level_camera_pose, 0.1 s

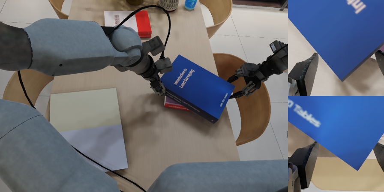R 397 660 452, -49 87 -2, -4 0 100, 64. L 137 662 451, 48 87 16, 33 -1 -94, 63. Camera 718, 9 85 52, 99 -10 0
R599665363451587498496500600064 L534665363548587516533499406063

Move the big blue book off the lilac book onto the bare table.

R596664362451587498495500600063 L537664362547587516532499405062
